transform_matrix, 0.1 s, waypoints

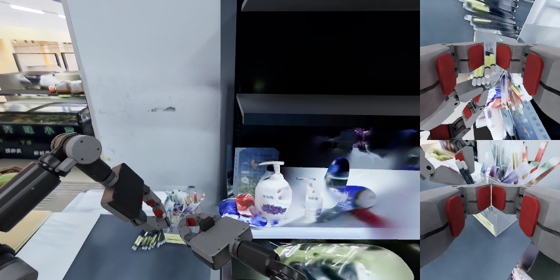R 600 91 110, 70 58 -42, 64 -77 0, 8. L 609 178 103, 28 -40 -87, 96 12 25, 15. Base. Camera 65 1 674, 91 1 -41, 1 -100 0
right matrix: 0.320 0.641 0.698 0.600 0.268 -0.768 0.582 0.091 0.909 0.001 -0.417 0.110; gripper: 0.008
left matrix: 0.002 0.961 0.278 0.609 0.907 0.115 -0.405 0.178 -0.421 0.253 -0.871 0.103; gripper: 0.015
base: 0.000 0.000 0.000

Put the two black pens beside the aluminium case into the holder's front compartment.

right matrix: 0.323 0.640 0.698 0.600 0.266 -0.769 0.582 0.091 0.908 -0.002 -0.418 0.111; gripper: 0.007
left matrix: 0.003 0.962 0.272 0.607 0.908 0.111 -0.403 0.176 -0.418 0.249 -0.874 0.104
